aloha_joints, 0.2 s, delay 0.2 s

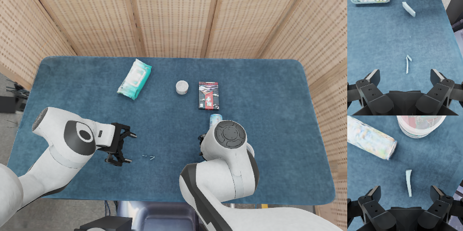R joints 11 -12 5 -162 0 151 36, 354 -151 114, 1 -1 -100, -91 -42 0, 85. L joints -17 -6 14 -157 -53 138 90, 365 138 120, -2 -56 -83, -100 6 -1, 85. Camera 226 -31 852, 36 2 -93, 7 -100 0
[-0.302, -0.111, 0.250, -2.746, -0.932, 2.410, 1.569, 1.00, 0.195, -0.202, 0.092, -2.830, 0.004, 2.636, 0.631, 1.00]

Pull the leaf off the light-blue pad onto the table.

[-0.287, -0.174, 0.252, -2.774, -0.873, 2.393, 1.507, 1.00, 0.207, -0.279, 0.088, -2.851, 0.051, 2.574, 0.588, 1.00]
